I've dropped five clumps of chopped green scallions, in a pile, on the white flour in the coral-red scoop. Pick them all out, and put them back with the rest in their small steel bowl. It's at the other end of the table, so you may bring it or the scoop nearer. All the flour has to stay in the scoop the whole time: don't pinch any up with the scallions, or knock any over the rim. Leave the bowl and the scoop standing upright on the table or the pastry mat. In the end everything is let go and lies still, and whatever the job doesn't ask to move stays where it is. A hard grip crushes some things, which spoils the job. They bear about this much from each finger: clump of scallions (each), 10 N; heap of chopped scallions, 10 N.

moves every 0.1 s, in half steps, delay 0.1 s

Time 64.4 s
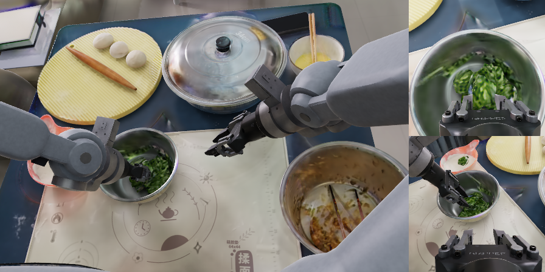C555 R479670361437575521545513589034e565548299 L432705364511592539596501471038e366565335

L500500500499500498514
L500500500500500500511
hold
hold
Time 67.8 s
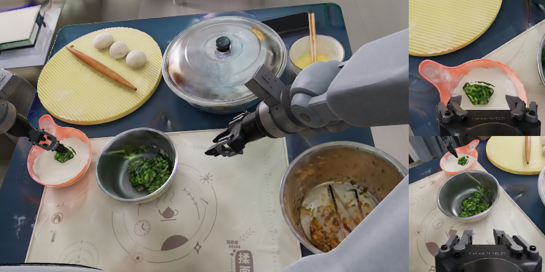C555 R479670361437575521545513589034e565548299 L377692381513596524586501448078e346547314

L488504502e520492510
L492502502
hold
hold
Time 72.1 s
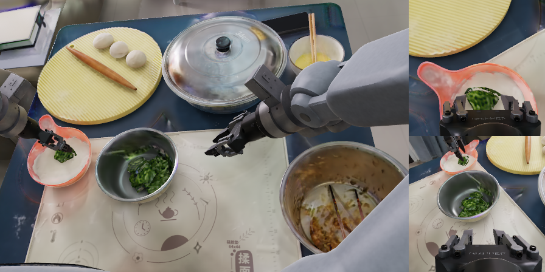C555 R479670361437575521545513589034e565548299 L378697384510596527589503454062e351549319

L568448457506484494500
L572450455504484494500
L570448458507484496500
L571448460507484496500
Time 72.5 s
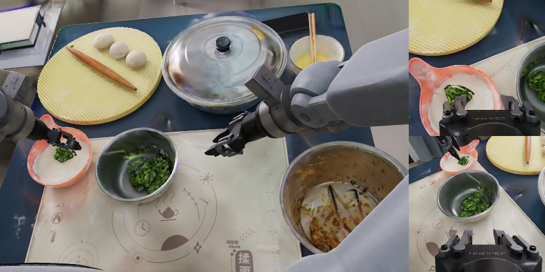C555 R479670361437575521545513589034e565548299 L390686377509594533594502466062e350541313

L570450456505484496500
L567448459507486496500
L567448459507486496500e496486480
L552462466506488498500e486500488
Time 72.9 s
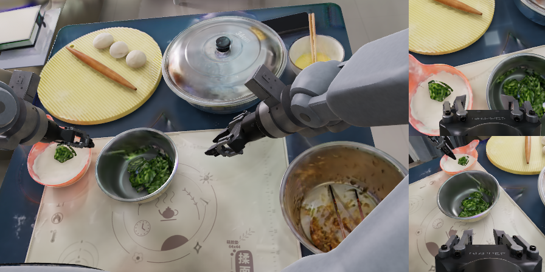C555 R479670361437575521545513589034e565548299 L403676370507592539598501479062e352535308

L542470476503492497500
L520486485
L507494496
hold
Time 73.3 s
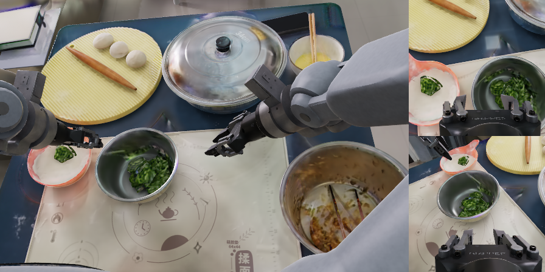C555 R479670361437575521545513589034e565548299 L410671366507591541599500484062e350535307

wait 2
L487510506500486500500
L475518513500474500500
L467526515498466501500e470550523
L464526518497464499500e455564523
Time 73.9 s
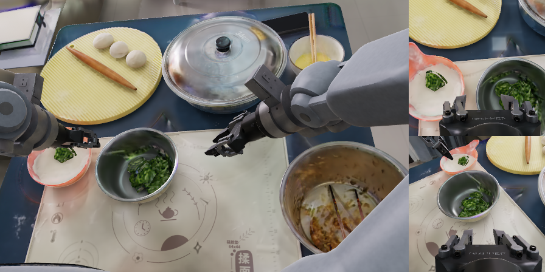C555 R479670361437575521545513589034e565548299 L407673366501591541600500496062e350538309

L468528519497462497500
L467524521499462498500
L466526519499462498500e445596512
L466528519497462497500e453594509
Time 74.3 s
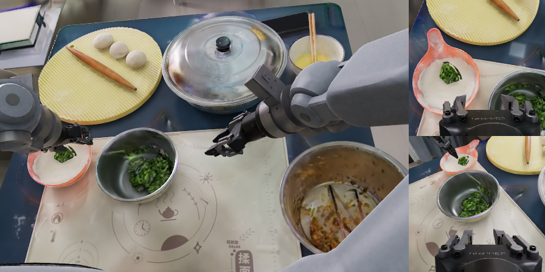C555 R479670361437575521545513589034e565548299 L400679369491592539597500523062e341552313

L466528519497462497500
L465526522499462498500
L464526520499462498500
L464526518497462499500e480572504
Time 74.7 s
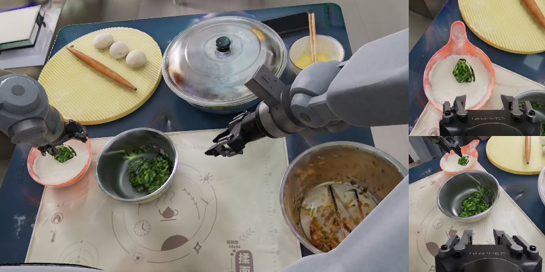C555 R479670361437575521545513589034e565548299 L393684373482592534588500548062e334568315

L464526518497462499500e485568505
L464528520499462498500
L464526520499464498500
L468522517497468499500e494546502
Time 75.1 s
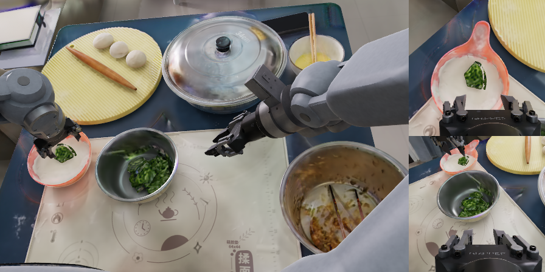C555 R479670361437575521545513589034e565548299 L386689375475593527572500569062e332579316

L475518514499474498500
L478514511500480500500
L482512508500484500500
L486510509500486500500e495532497
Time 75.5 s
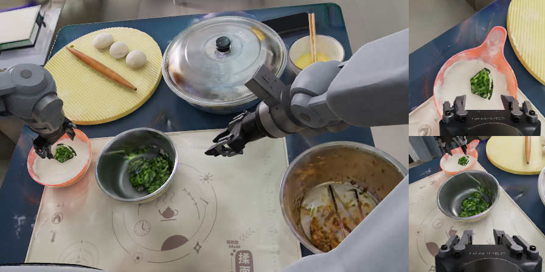C555 R479670361437575521545513589034e565548299 L382693378472593522560500580062e332585317

L487508506498490501500e495532497
L489508504499490498500
L487506506500490500500
L487508506500488500500
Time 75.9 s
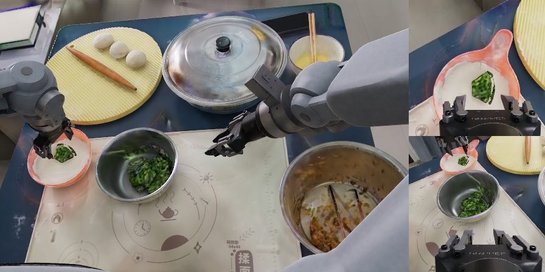C555 R479670361437575521545513589034e565548299 L381694379470594519555500584062e332590317

L491508505500490500500
L492504502
L496502501
hold
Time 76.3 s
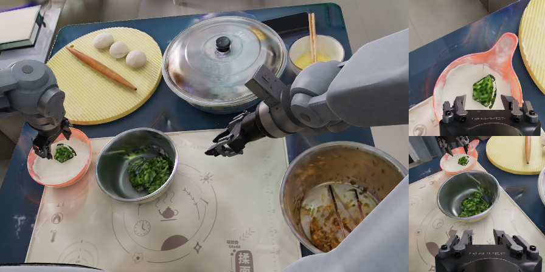C555 R479670361437575521545513589034e565548299 L379695379469594517550500587062e332590317

hold
L492514507496498501500
L489526510493498504500
L487526511493498504500
L489522506
L490520503
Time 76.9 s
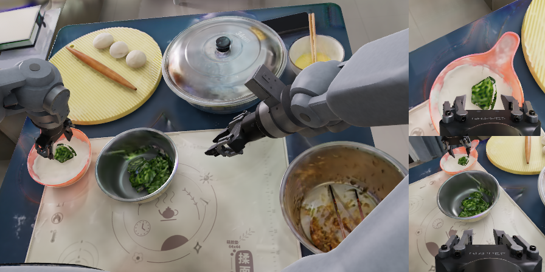C555 R479670361437575521545513589034e565548299 L377699381467594514548504587062e335592320

L494518502
L497514503
L497512503e500516500
L496512501e500516500
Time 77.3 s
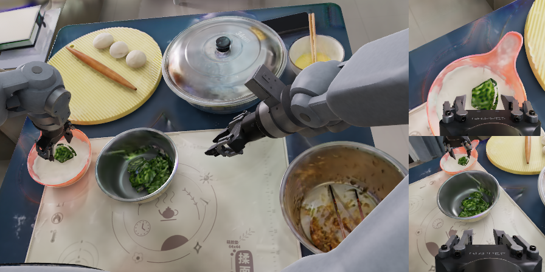C555 R479670361437575521545513589034e565548299 L376702381467594513548504588062e335593320

L496512499
L496512501
L499508503
hold
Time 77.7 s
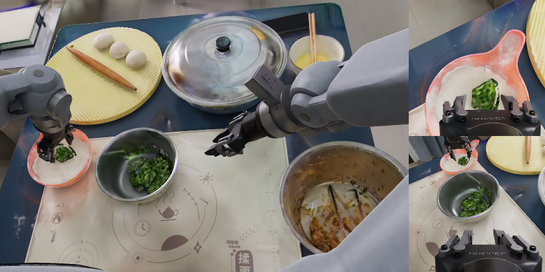C555 R479670361437575521545513589034e565548299 L376704381467594513548505588062e335595320

hold
hold
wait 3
L500500500498500501514
hold
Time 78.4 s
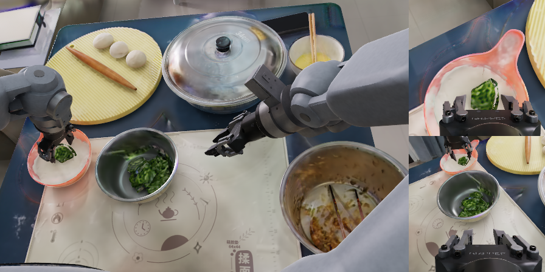C555 R479670361437575521545513589034e565548299 L376704382467594513548505587063e335595320

L499502498496498501495
L499502498495498504495
L500502500497500503495
L497502497498500501495
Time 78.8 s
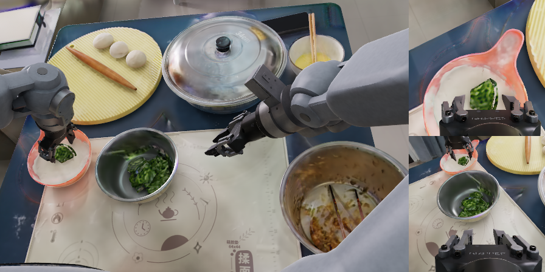C555 R479670361437575521545513589034e565548299 L376704382466593511548507588066e336596321

L497500497498500501495
L497500499498500501495
L501500497498500501495
L499500498500498500495
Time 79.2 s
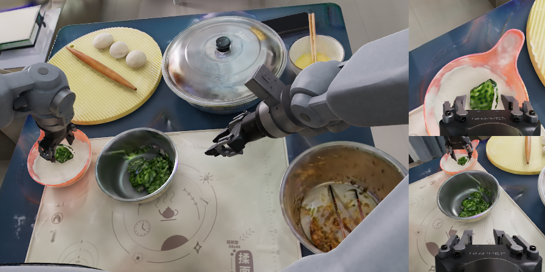C555 R479670361437575521545513589034e565548299 L376704382466593511548507587061e337596321

L499500498500498500495
L499500498500500500495
L499500498500500500495
L499500498500500500495
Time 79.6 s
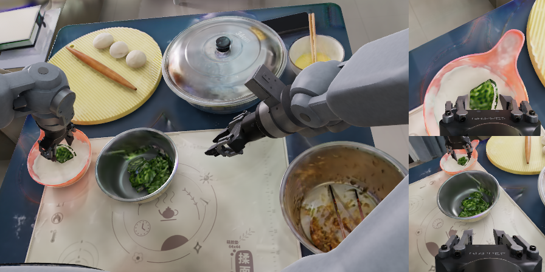C555 R479670361437575521545513589034e565548299 L376704382466593511548507588056e337595321

L499502498500500500495
hold
hold
hold
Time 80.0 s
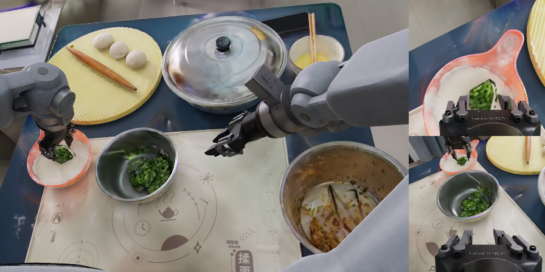C555 R479670361437575521545513589034e565548299 L376704382466593511548507588051e337595321

hold
L500500500500500500495
L500500500500500500495
L500500500500500500495
L500500500500500500495
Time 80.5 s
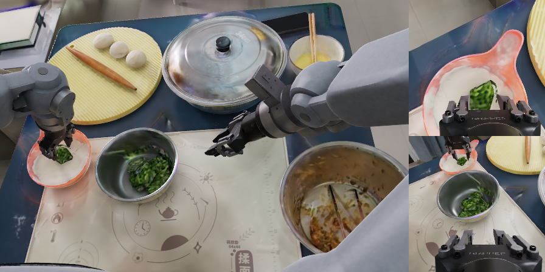C555 R479670361437575521545513589034e565548299 L376704382466593511548507588048e337595321

L500500500500500500495
L502500499500500500495
L502500499500500500495
L502500499498500501495
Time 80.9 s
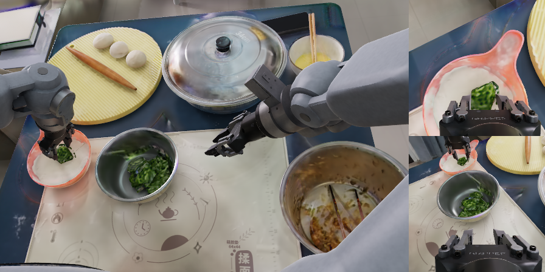C555 R479670361437575521545513589034e565548299 L376704382466593511547507588043e337595321

L502500499498500501495
L500500500500500500495
L500500500500500500508
hold
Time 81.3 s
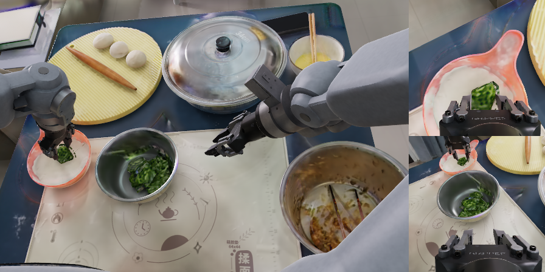C555 R479670361437575521545513589034e565548299 L376704382465593511547508588042e337595322

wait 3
L500496500
L500492500
L501486502
L501480504
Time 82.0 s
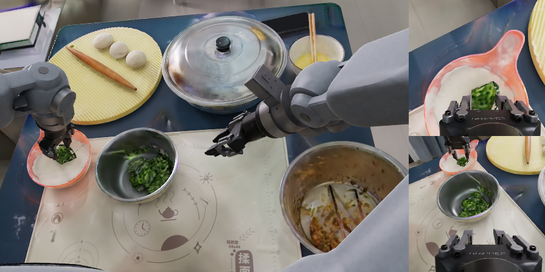C555 R479670361437575521545513589034e565548299 L376704381465593510547508588042e337595322

L500482506
L500490506
L500494506
L500494506
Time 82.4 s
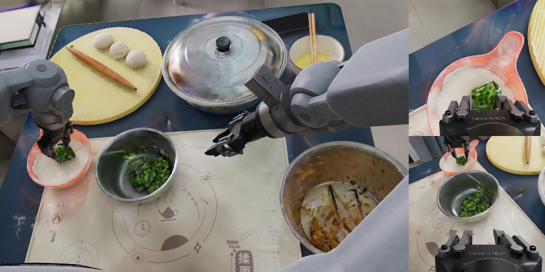C555 R479670361437575521545513589034e565548299 L376702381465593510547509588042e337594321

L500494506
L501496504
L501496504
hold
hold
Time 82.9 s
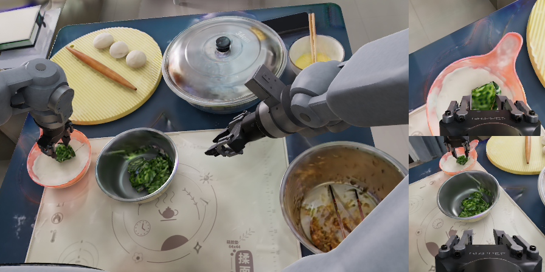C555 R479670361437575521545513589034e565548299 L376702381465593510547508588042e336594321

hold
hold
L505480496500504500500
L511462494502506499500
L541448484504520499500
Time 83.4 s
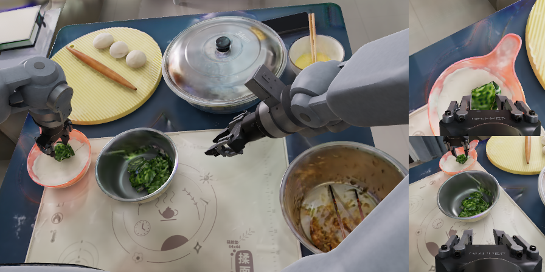C555 R479670361437575521545513589034e565548299 L376699381465593511548508587042e336593321

L566446470504534499500
L580448461504540499500
L577450460506540498500
L579450459506540500500
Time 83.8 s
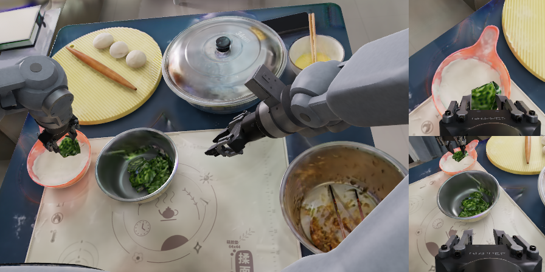C555 R479670361437575521545513589034e565548299 L388688377469593522566504575042e335588320

L579448457504540501500
L579448459504540499500
L576446462506538498500
L563458469504530501500e513468508
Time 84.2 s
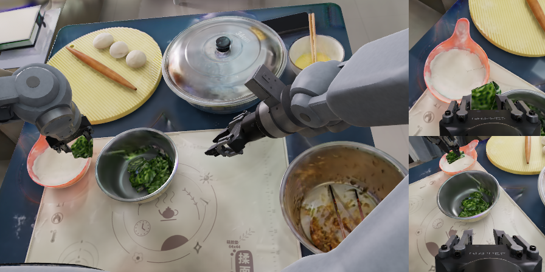C555 R479670361437575521545513589034e565548299 L402678369477592533583501555042e336583320

L549468476504524501500e513470508
L523486486502514499500
L508498493
L501502497
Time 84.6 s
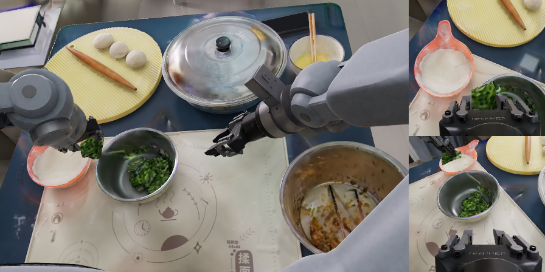C555 R479670361437575521545513589034e565548299 L410672366482591538590500543042e338579322

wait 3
L523540507498502501500e525514524
L574624520496508499500e581548568
L613692518496514499500e627584591
L592670505496512501500e611582569
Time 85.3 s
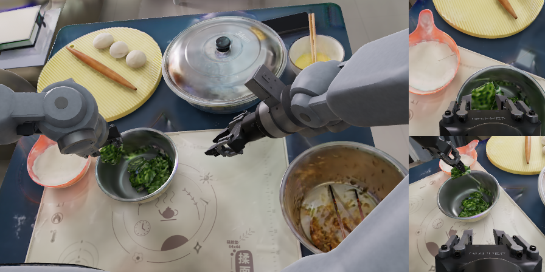C555 R479670361437575521545513589034e565548299 L421687368485591538592499538042e346584328

L539582502e554544529
L503516510
L498498507
L499498504
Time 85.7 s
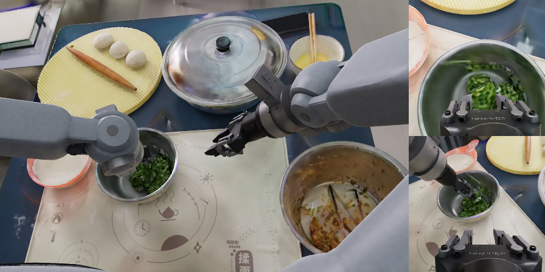C555 R479670361437575521545513589034e565548299 L429703368486592537594501534042e358593336

L499498504
L499498504
hold
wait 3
L500500500500500500514
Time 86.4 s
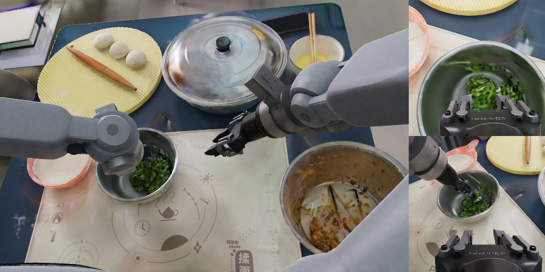C555 R479670361437575521545513589034e565548299 L429703368486592537594500535042e358593336

L500500500500500500514
L500500500500500500511
hold
hold
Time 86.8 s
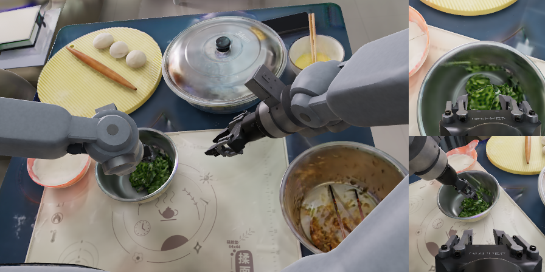C555 R479670361437575521545513589034e565548299 L429703368486592537594500535055e358593335

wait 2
L499484498
L499466496
L498442488
L493428479
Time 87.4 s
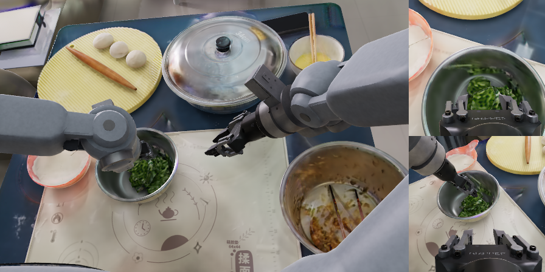C555 R479670361437575521545513589034e565548299 L429698368485592537593501536055e356590335

L480428471500502500515
L467434463500502500515
L455442454500502500524
L455444452499504498516
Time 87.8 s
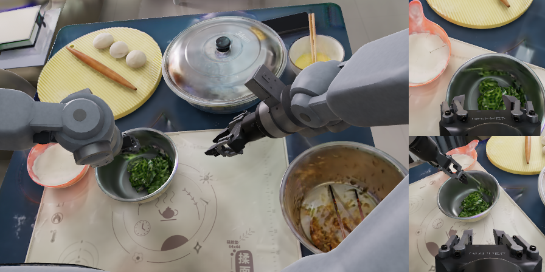C555 R479670361437575521545513589034e565548299 L423685363485591537593500536070e349583330

L455450452497504499523
L456450456500502500515
L467460464500502500516
L477470470500504500509
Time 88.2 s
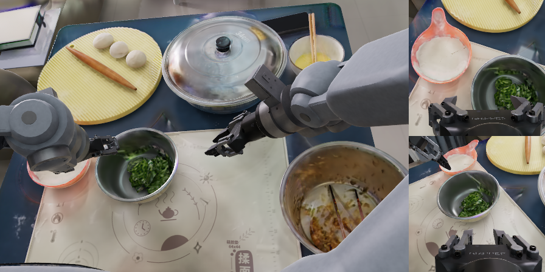C555 R479670361437575521545513589034e565548299 L413674356485592538593500536094e337578321

L488486483500502500505
L499496490
L503500495
L501500497
